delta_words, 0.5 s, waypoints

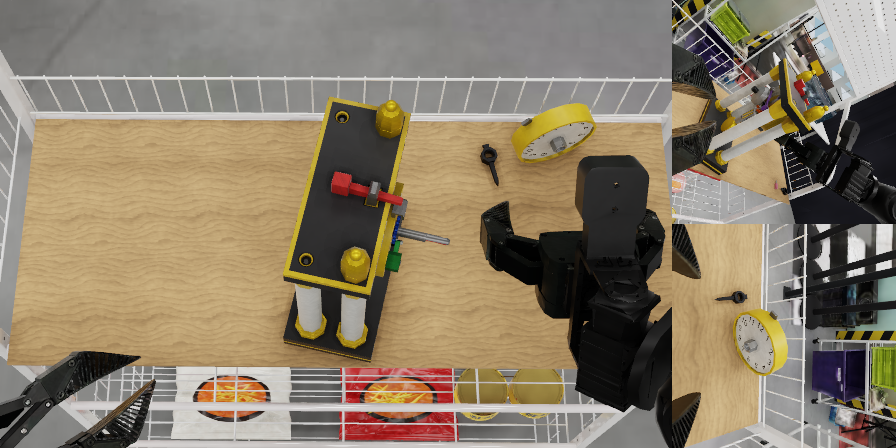R 211 947 386, 0 66 75, 100 -1 1, 94. L -162 838 186, 76 20 62, 50 43 -75, 20. Camera 1025, 0 94 35, 100 0 0

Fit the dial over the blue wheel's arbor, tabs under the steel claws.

R right 9 down 2 away 38 tipaway 14 ccw 19 tipright 19 close 1 L right 0 tipaway 0 open 1
